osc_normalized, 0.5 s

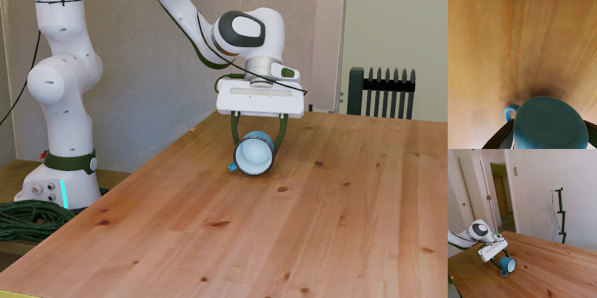R 483 -49 44, 4 -56 -83, 100 9 -1, 82. Camera 726 -1321 466, -23 92 -31, 97 24 0

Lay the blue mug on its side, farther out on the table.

[-0.002, 0.001, -0.026, 0.000, 0.000, 0.000, -0.57]
